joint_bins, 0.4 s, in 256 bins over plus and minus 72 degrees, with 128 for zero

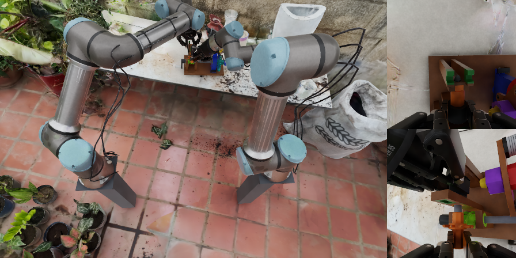R joints 100 -74 115 -156 -61 202, 553 -50 124, 29 55 -78, 0 -82 -57, 17. L joints 49 -46 54 -96 -103 -219, 634 -43 120, -17 -15 -97, -2 -99 16, 29. Camera -341 3 944, 49 -4 -87, -4 -100 2

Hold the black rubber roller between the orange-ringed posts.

128 129 126 129 128 128 0 128 128 128 128 128 128 1
